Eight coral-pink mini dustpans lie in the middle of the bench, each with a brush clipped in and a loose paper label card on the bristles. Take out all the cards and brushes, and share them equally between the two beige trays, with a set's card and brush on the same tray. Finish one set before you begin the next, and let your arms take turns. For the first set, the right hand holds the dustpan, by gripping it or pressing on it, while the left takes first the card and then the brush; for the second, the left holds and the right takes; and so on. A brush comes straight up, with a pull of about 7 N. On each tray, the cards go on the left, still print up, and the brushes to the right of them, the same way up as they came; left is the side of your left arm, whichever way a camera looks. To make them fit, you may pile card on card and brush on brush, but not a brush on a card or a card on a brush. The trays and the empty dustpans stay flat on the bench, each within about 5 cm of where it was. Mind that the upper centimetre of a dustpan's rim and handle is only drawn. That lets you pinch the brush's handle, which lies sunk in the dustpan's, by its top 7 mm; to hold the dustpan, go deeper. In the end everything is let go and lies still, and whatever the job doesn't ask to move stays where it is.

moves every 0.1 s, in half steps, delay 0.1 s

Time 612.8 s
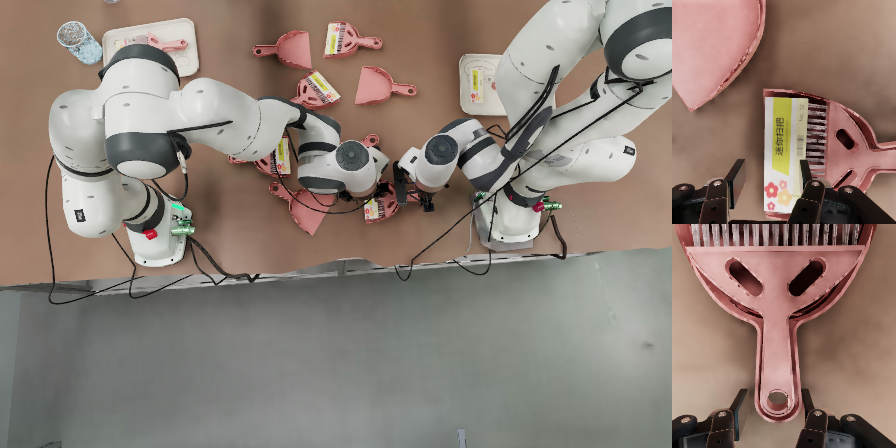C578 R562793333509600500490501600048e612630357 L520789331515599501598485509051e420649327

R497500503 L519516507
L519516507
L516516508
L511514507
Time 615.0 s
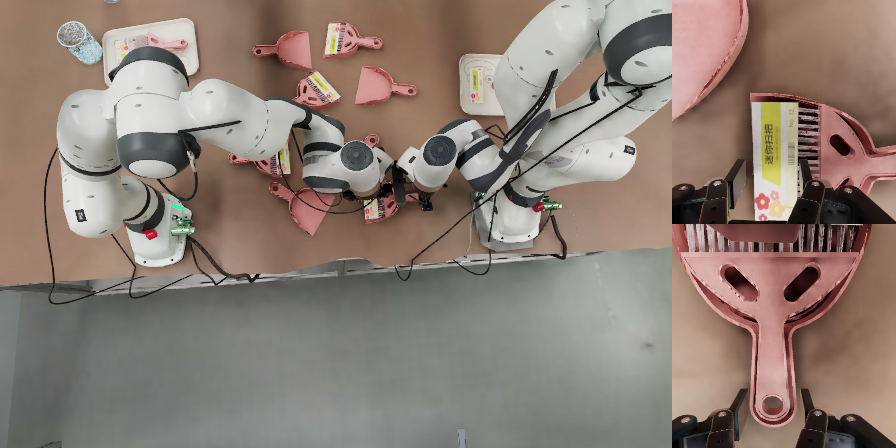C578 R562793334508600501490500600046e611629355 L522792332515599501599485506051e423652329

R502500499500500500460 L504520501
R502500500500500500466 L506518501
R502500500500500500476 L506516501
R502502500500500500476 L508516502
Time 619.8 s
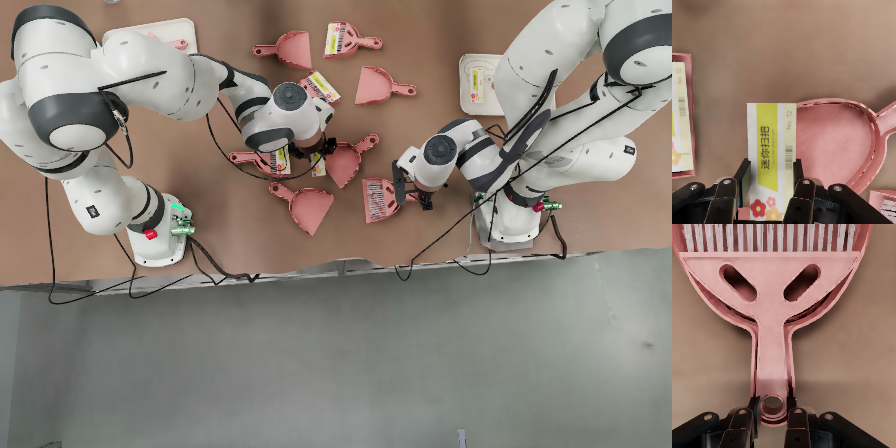C578 R562793334509600501491500600023e611629355 L481781362510599501599490511039e397634333

R499500496 L384480532
R499500496 L384480532
L384482532500502498490
L384482532
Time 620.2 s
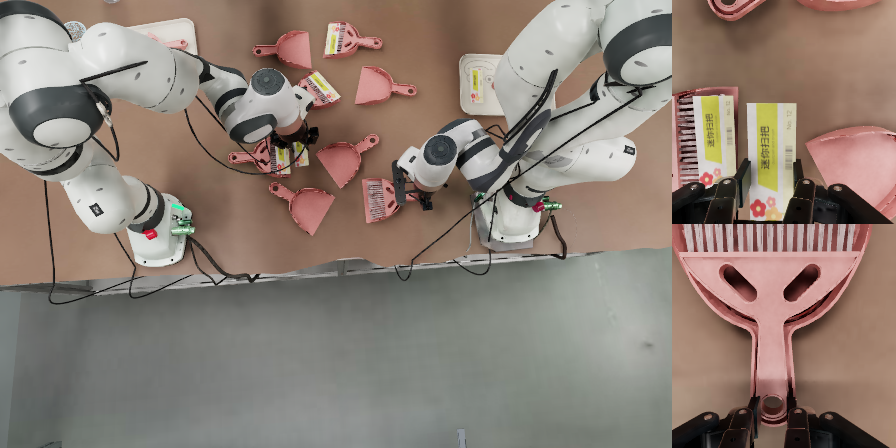C578 R562793334509600501490500600023e611629355 L467780370509600500599491512039e390631333

L386482533
L386482533500502498490
L387484531
L389484529
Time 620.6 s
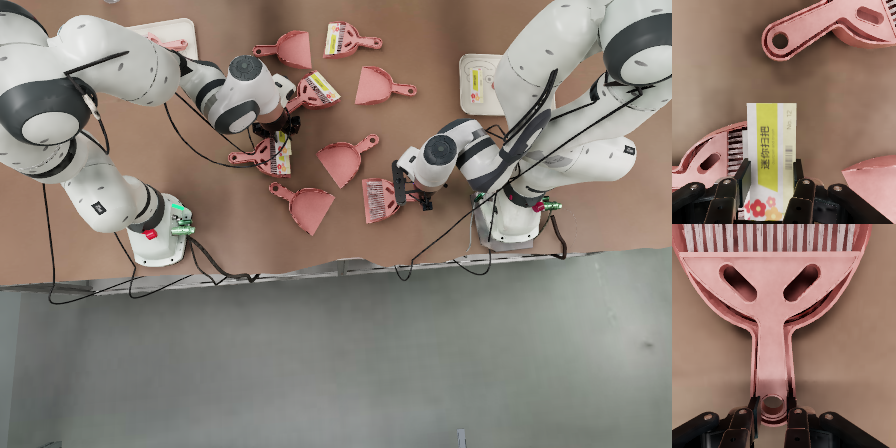C578 R562793334508600501490500600023e611629355 L455780378508600500599492512039e385630332

L390484528500502498490
L392486526
L393486524500500498490
L393486524
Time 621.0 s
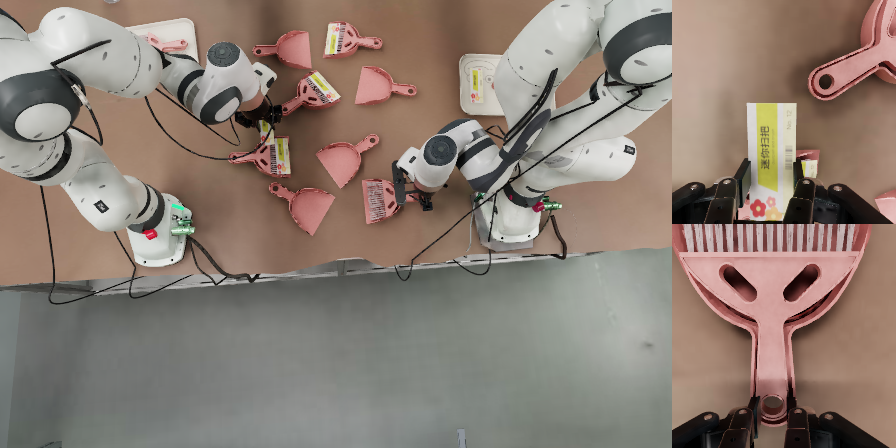C578 R562793334509600501490500600023e611629355 L442780386507600501599493513039e380628332

L393486522
L396486521499502498490
L396488521
L396488519
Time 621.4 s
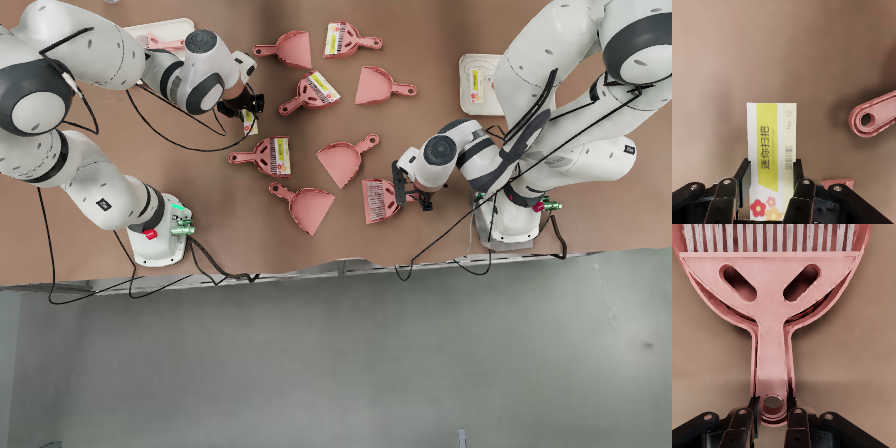C578 R562793334509600501490500600023e611629355 L429780394507600501599493515039e376628333

L399488515498504500490
L400488514
L402488512
L404488511496504501490
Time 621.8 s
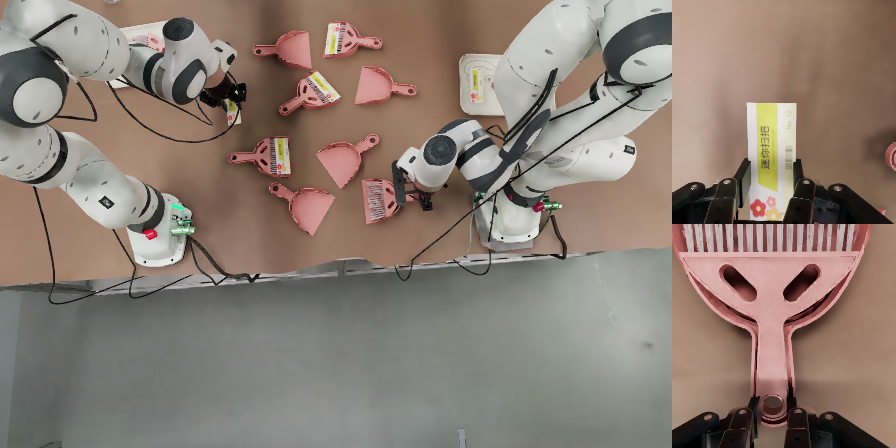C578 R562793334509600501490500600023e611629355 L415780403507600502598493516039e373628334

L404488511496504501490
L408488514496504501490
L411488516496504499490
L413488519496506499490
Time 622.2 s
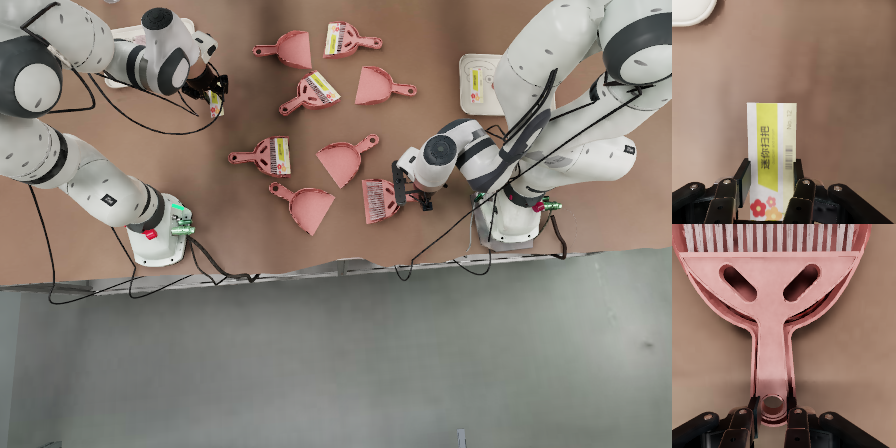C578 R562793334509600501490500600023e611629355 L402780409505600502598495517039e370628335

L415490519496506499490
L416494520494506500490
L416496522494504500490
L415500524494504500490
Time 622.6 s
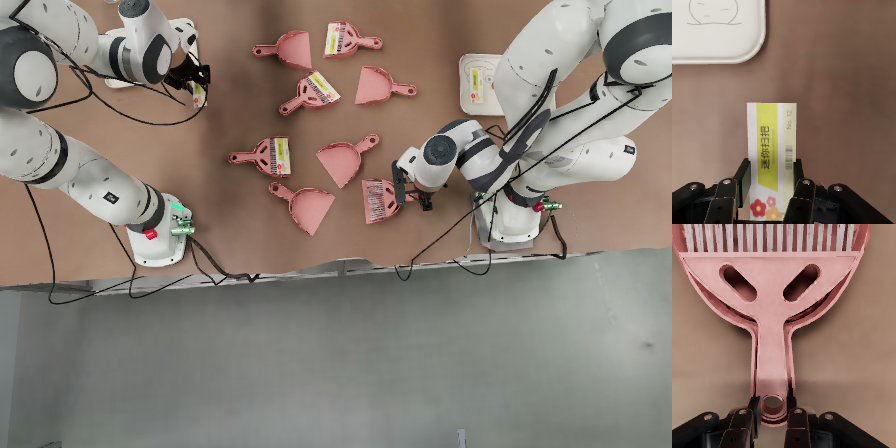C578 R562793334509600501491500600023e611629355 L389778417505600503598495518039e368628337

L417502524494504500490
L419504525494506500490
L421504525494504499490
L426504524494504499490
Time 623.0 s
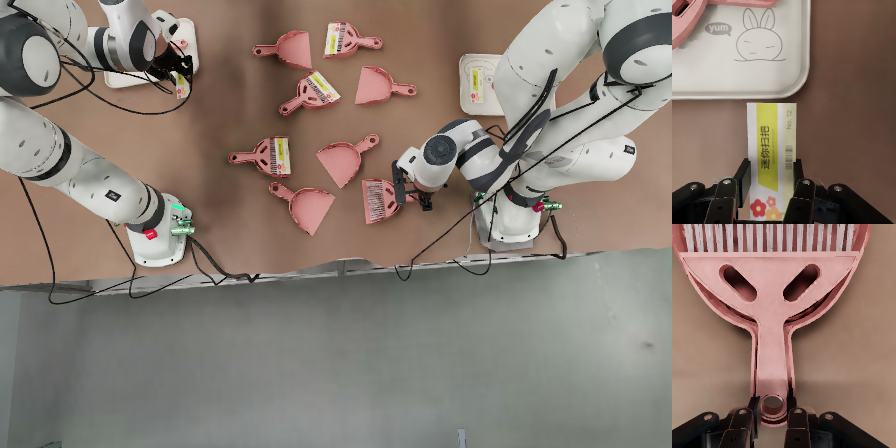C578 R562793334508600501491500600023e611629355 L375778424502600503598497518039e367629340

L428504525493502496490
L430504525493502496490
L431504528493502496490
L431506528493502496490
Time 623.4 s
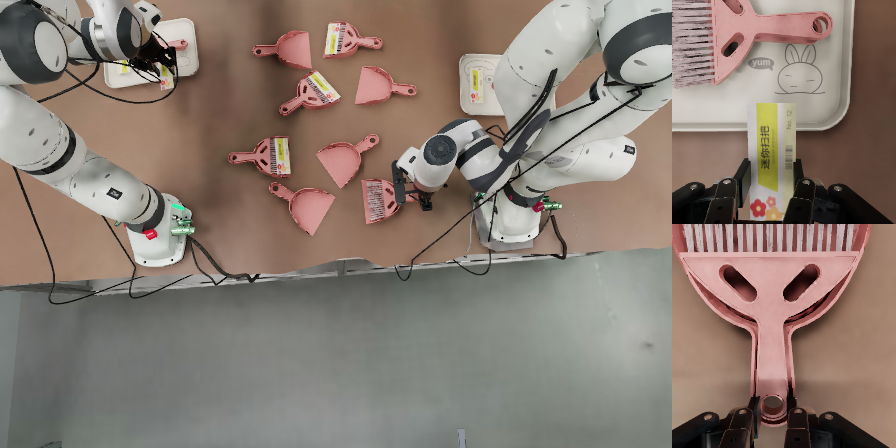C578 R562793334508600501491500600023e611629355 L362777431500600503598499519039e367630345

L431506528493502494490
L433506528493502494490
L432506530493502494490
L432506530495502495490
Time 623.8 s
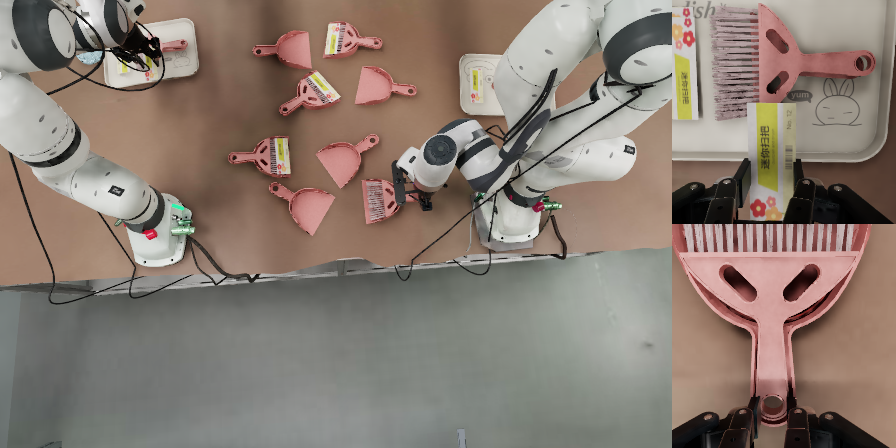C578 R562793334508600501491500600023e611629355 L349777439499600502598501519039e368633352

L434508531495502495490
L434508531496502493490
L436508531494502492490
L436508533494502492490
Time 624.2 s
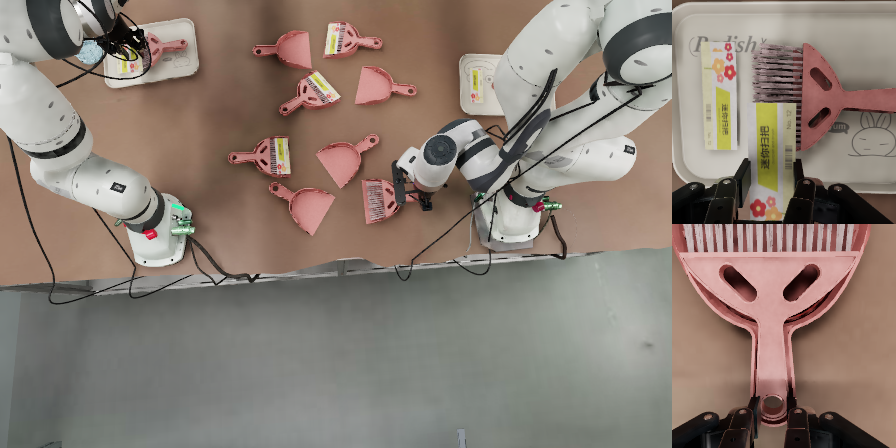C578 R562793334508600501491500600023e611629355 L334777447497600502598503520039e367637359

L435506535496502493490
L437512537496500491490
L439516536496500491490
L456540528496502491490
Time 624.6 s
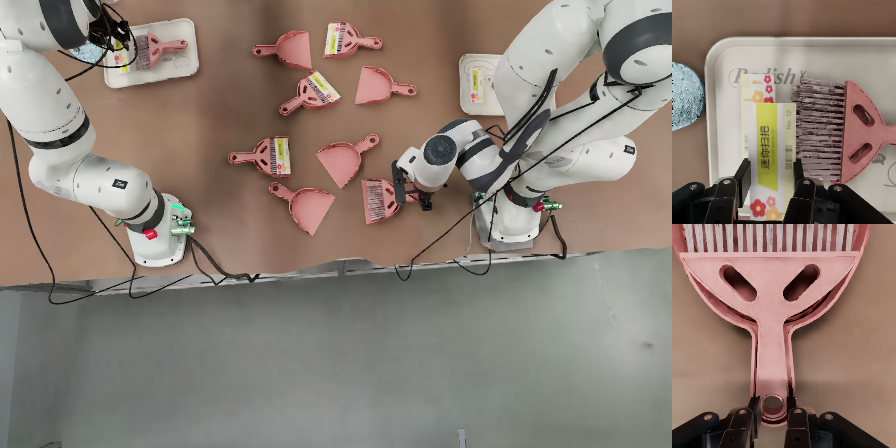C578 R562793334508600501491500600023e611629355 L323777453495600501598504520039e366641366

L472564520497502489490
L498574508497502489490
L511572499497502489490
L517554496501502490490
